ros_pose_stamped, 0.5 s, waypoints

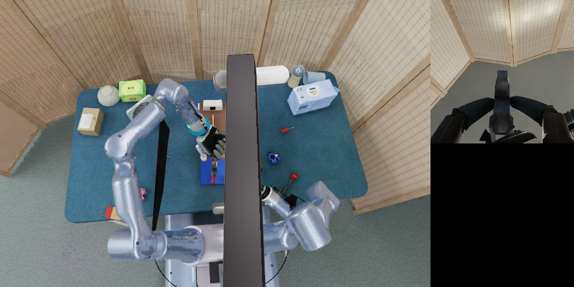R 294 -143 247, 82 -27 51, 24 96 13, 15, tips 3 79 130, 5 119 136, -7 87 84, -25 86 81, -44 91 80. L 307 -76 364, -31 -95 -6, -2 7 -100, 25, tips -1 69 136, 1 118 143, 11 83 87, 29 84 82, 48 90 80. Camera -38 22 1253, 37 -2 -93, -8 -100 -1
right_pose: {position: {x: 0.2945, y: -0.1432, z: 0.2468}, orientation: {x: 0.116, y: 0.481, z: -0.076, w: 0.866}}
right_gripper: {position: 0.0150}
right_thumb: {thumb_x: 0.0028, thumb_y: 0.0786, thumb_z: 0.1296}
right_index: {index_x: 0.0053, index_y: 0.1188, index_z: 0.1361}
right_middle: {middle_x: -0.0069, middle_y: 0.0868, middle_z: 0.0837}
right_ring: {ring_x: -0.0251, ring_y: 0.0862, ring_z: 0.0808}
right_little: {little_x: -0.0443, little_y: 0.0910, little_z: 0.0802}
left_pose: {position: {x: 0.3070, y: -0.0760, z: 0.3641}, orientation: {x: -0.100, y: -0.721, z: 0.676, w: 0.118}}
left_gripper: {position: 0.0248}
left_thumb: {thumb_x: -0.0010, thumb_y: 0.0690, thumb_z: 0.1356}
left_index: {index_x: 0.0011, index_y: 0.1181, index_z: 0.1427}
left_middle: {middle_x: 0.0111, middle_y: 0.0828, middle_z: 0.0871}
left_ring: {ring_x: 0.0290, ring_y: 0.0836, ring_z: 0.0823}
left_little: {little_x: 0.0477, little_y: 0.0896, little_z: 0.0800}

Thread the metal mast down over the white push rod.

right_pose: {position: {x: 0.2917, y: -0.1389, z: 0.2430}, orientation: {x: 0.127, y: 0.481, z: -0.076, w: 0.864}}
right_gripper: {position: 0.0000}
right_thumb: {thumb_x: 0.0028, thumb_y: 0.0783, thumb_z: 0.1297}
right_ring: {ring_x: -0.0251, ring_y: 0.0862, ring_z: 0.0807}
left_pose: {position: {x: 0.3011, y: -0.0969, z: 0.3282}, orientation: {x: -0.185, y: -0.734, z: 0.647, w: 0.095}}
left_gripper: {position: 0.0219}
left_thumb: {thumb_x: -0.0011, thumb_y: 0.0688, thumb_z: 0.1356}
left_index: {index_x: 0.0011, index_y: 0.1182, index_z: 0.1428}
left_middle: {middle_x: 0.0111, middle_y: 0.0828, middle_z: 0.0870}
